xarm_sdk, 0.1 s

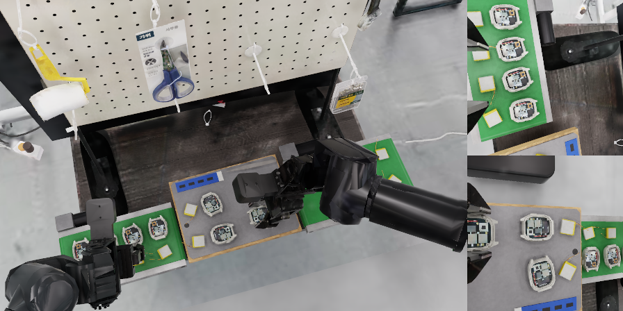R 471 -81 165, -1 42 -91, 100 3 0, 41. L 459 219 171, 42 -6 -91, -14 -99 0, 56. Camera 161 56 1198, 40 -10 -91, -25 -97 0
right.set_servo_cartesian([471.4, -81.2, 165.1, 179.8, -25.1, 91.8])
right.set_gripper_position(325)
left.set_servo_cartesian([459.2, 219.3, 171.2, -179.9, -24.9, -8.1])
left.set_gripper_position(445)

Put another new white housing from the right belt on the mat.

right.set_servo_cartesian([470.4, -81.3, 156.6, 179.9, -25.0, 91.7])
right.set_gripper_position(159)
left.set_servo_cartesian([459.3, 219.3, 171.3, -180.0, -25.0, -8.0])
left.set_gripper_position(446)
